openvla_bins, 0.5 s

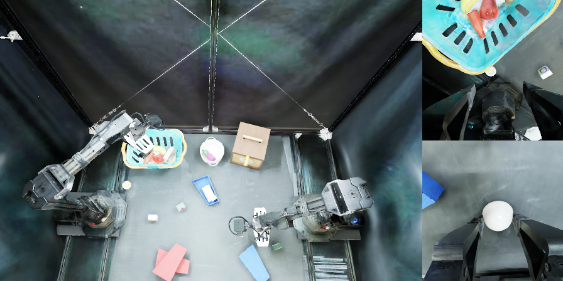R 216 391 1187, 6 43 90, 1 -90 43, 35. L -288 44 1083, -4 47 88, 74 60 -29, 62. Camera 1252, 2 -43 -90

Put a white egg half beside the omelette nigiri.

121 109 104 125 130 137 117 128 128 128 128 128 128 254
